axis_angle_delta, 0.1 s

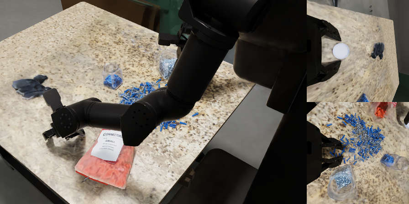R 315 -93 61, 19 16 -97, 64 -77 0, 27. L 532 368 5, 61 -19 -77, -29 -96 0, 81. Camera -206 730 898, 43 -56 -71, -79 -61 0

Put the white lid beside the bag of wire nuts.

right position: 0.0 0.0 0.0; gripper: 2.7
left position: 0.4 -0.1 0.2; rotation: -0.62 -0.77 -0.14 0.4; gripper: 5.8
